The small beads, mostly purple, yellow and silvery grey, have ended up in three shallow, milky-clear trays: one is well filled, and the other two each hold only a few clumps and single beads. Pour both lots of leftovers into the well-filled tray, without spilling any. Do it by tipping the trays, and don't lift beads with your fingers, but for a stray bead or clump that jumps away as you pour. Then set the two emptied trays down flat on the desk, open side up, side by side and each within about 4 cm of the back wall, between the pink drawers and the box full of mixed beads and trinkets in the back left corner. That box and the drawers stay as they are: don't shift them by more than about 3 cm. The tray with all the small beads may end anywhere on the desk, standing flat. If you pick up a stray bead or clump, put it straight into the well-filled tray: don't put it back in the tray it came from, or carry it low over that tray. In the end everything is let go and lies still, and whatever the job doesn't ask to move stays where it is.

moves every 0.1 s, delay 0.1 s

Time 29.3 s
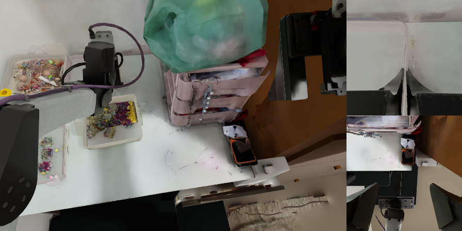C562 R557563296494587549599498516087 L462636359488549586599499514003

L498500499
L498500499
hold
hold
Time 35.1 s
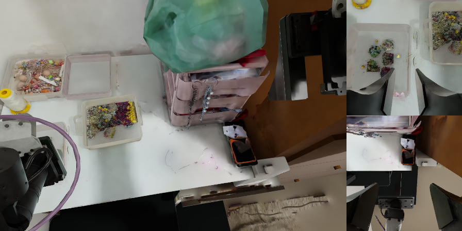C562 R557563296494587549599498516087 L441620287481550584597500523033

L502500500
hold
hold
hold
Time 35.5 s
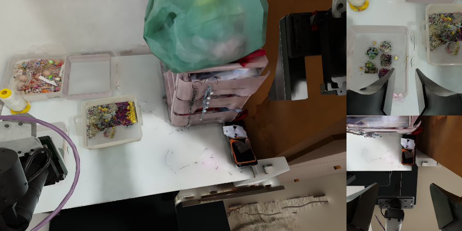C562 R557563296494587549599498516087 L441620287482549585598499522033

hold
L500510508501502501500
L500520515503504502500
L499531516502503502500
L497532514
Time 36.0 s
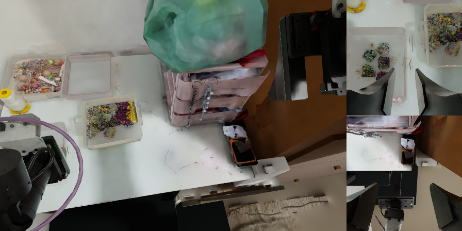C562 R557563296494587549599498516087 L442625288483550585598500519033

L497521513504501500500
L497512513505500500500
L498508510504500500500
L498510506
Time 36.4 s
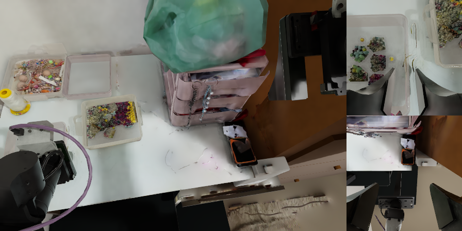C562 R557563296494587549599498516087 L441635291484550585598500518033

L498505503501498500500
L497500503501496499500
L497497503502496499485
L497498503501497499485
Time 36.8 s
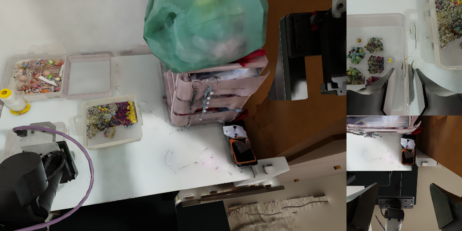C562 R557563296494587549599498516087 L441637291484550585598500518028

L497498503501497499490
L497498502501497499500
L497498502501497499500
L497498502501497499500
L498498502501497499482
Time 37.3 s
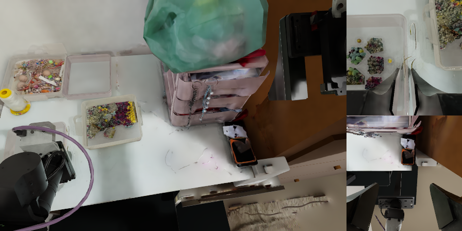C562 R557563296494587549599498516087 L441636291484550585598500518018

L498498502501498500482
L497498502501498500493
L498499502
L498499502
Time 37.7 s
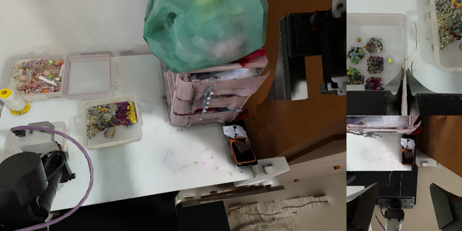C562 R557563296494587549599498516087 L441636291484549585598499519003

L498499502
L499495501
L499492500
L499480500
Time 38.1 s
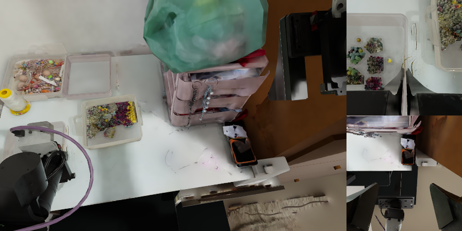C562 R557563296494587549599498516087 L441636291483549585598499520003

L499469500
L499457501
L499454499497500501498
L499474494494500501498
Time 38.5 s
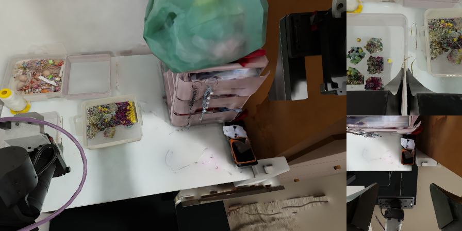C562 R557563296494587549599498516087 L441623293483544588598496520003

L499496489491500502498
L499513487490500502498
L499513489491501502498
L499507494495501501498
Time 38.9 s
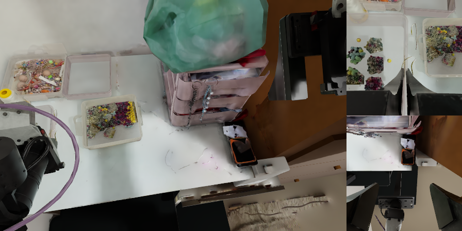C562 R557563296494587549599498516087 L441618293482546587598497521003

L500504496496501501498
L501501498
hold
L501497501
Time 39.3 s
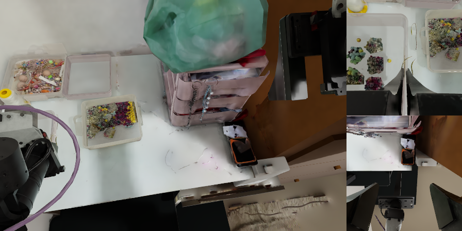C562 R557563296494587549599498516087 L441621291482550585598499521003

L501496503
L501496502
L501497502
L500498501
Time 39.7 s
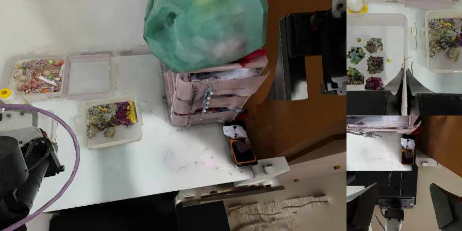C562 R557563296494587549599498516087 L441620291482550585598499521003

hold
hold
hold
hold
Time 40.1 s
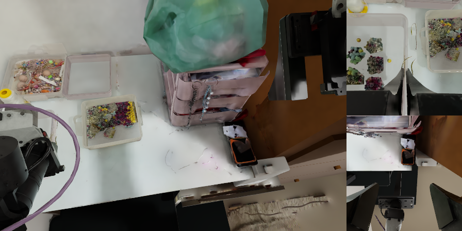C562 R557563296494587549599498516087 L441620291482550585598499521003

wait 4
L510498500496495495498
L519496500490491491498
L533487503487489486498
L540488503484487483498
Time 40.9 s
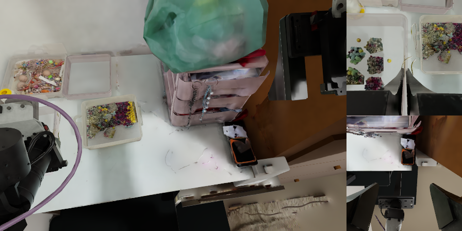C562 R557563296494587549599498516087 L447613295485552584597493522003

L538496497482488483498
L534504491481490485498
L530507489481492486498
L520511488483493491498
